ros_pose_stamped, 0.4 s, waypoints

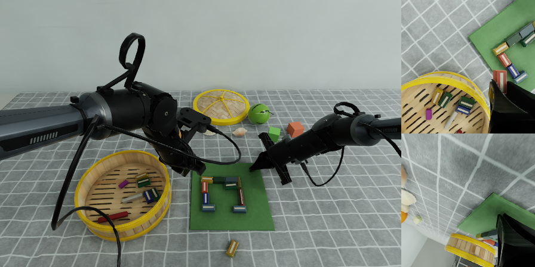R 382 -130 19, 10 60 -79, -89 -30 -34, 0. L 321 65 102, 19 -14 -97, -61 -79 0, 15. Camera 4 27 507, 73 -1 -68, -1 -100 0
right_pose: {position: {x: 0.3821, y: -0.1300, z: 0.0193}, orientation: {x: -0.796, y: 0.512, z: 0.128, w: 0.296}}
right_gripper: {position: 0.0000}
left_pose: {position: {x: 0.3210, y: 0.0653, z: 0.1019}, orientation: {x: 0.939, y: -0.322, z: 0.112, w: 0.036}}
left_gripper: {position: 0.0148}

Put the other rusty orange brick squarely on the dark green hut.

right_pose: {position: {x: 0.3811, y: -0.1307, z: 0.0174}, orientation: {x: -0.798, y: 0.512, z: 0.128, w: 0.292}}
left_pose: {position: {x: 0.3271, y: -0.0086, z: 0.0866}, orientation: {x: 0.824, y: -0.546, z: 0.122, w: 0.096}}
left_gripper: {position: 0.0092}
